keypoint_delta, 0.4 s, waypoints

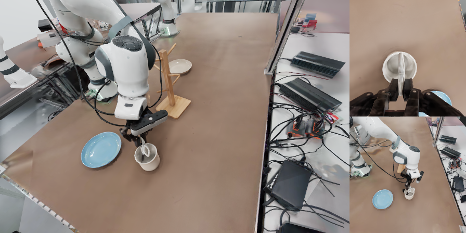R -193 490 317, -19 97 -14, -72 -23 -65, 6. Camera 644, -9 75 66, 99 12 0

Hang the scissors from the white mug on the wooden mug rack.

R499498499493499495502502503
